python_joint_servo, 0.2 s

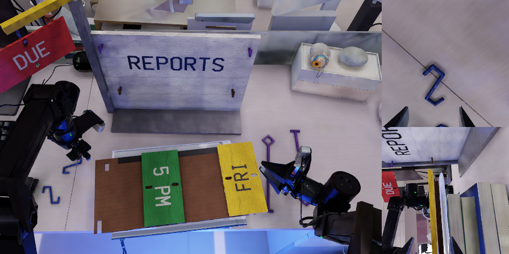R joints -24 93 17 68 -75 82, 309 -252 122, 61 79 -7, -6 -5 -100, 28. L joints -8 127 115 -78 -5 40, 423 261 70, -5 8 -100, -74 -68 -2, 43. Camera 6 -6 899, 49 -7 -87, -10 -99 3
right.servo_j([-0.424, 1.621, 0.298, 1.183, -1.308, 1.435])
right.gripper.move(0.028)
left.servo_j([-0.134, 2.225, 2.002, -1.356, -0.089, 0.690])
left.gripper.move(0.043)

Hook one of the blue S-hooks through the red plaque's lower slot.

right.servo_j([-0.424, 1.621, 0.298, 1.183, -1.308, 1.434])
left.servo_j([-0.133, 2.326, 2.138, -1.417, -0.096, 0.700])
left.gripper.move(0.044)
